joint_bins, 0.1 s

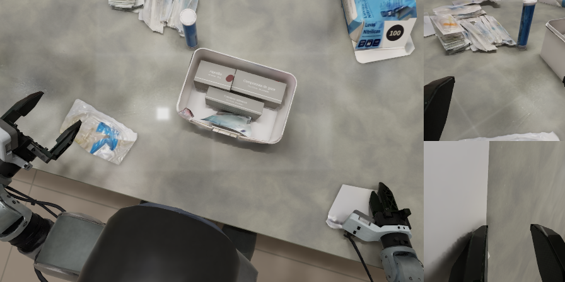R joints 13 -69 5 27 -35 -36 -13, 211 -364 28, 78 17 -60, 59 11 80, 30. L joints 11 18 79 -41 -23 51 -82, 158 288 172, 91 -32 -25, -32 -95 3, 82. Camera 157 4 695, 7 2 -100, 31 -95 0

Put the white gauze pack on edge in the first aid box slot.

135 128 126 120 129 133 128 92 128 128 128 128 128 128 128 255
